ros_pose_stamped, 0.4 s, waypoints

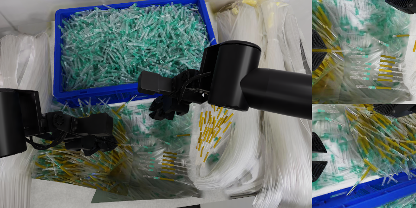R 385 56 125, -4 44 -90, 100 10 0, 13. L 269 172 106, 6 -43 -90, -99 -14 1, 4. Camera 157 17 803, 35 5 -93, 14 -99 0
right_pose: {position: {x: 0.3847, y: 0.0561, z: 0.1248}, orientation: {x: -0.655, y: -0.721, z: -0.153, w: 0.165}}
right_gripper: {position: 0.0128}
left_pose: {position: {x: 0.2694, y: 0.1715, z: 0.1059}, orientation: {x: 0.738, y: -0.637, z: 0.166, w: 0.149}}
left_gripper: {position: 0.0036}

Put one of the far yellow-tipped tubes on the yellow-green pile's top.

right_pose: {position: {x: 0.3106, y: 0.0587, z: 0.0788}, orientation: {x: -0.634, y: -0.739, z: -0.146, w: 0.173}}
right_gripper: {position: 0.0124}
left_pose: {position: {x: 0.2424, y: 0.2563, z: 0.1176}, orientation: {x: 0.737, y: -0.639, z: 0.167, w: 0.146}}
left_gripper: {position: 0.0000}
